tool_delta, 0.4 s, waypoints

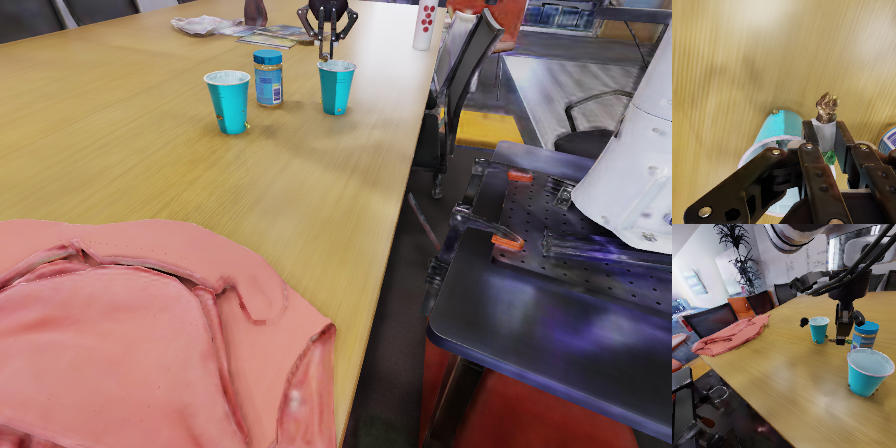R -11 217 930, 0 100 -1, -100 0 2, 19. Camera 378, 3 60 80, 100 -5 0

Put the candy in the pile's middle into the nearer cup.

R453482504501500478481
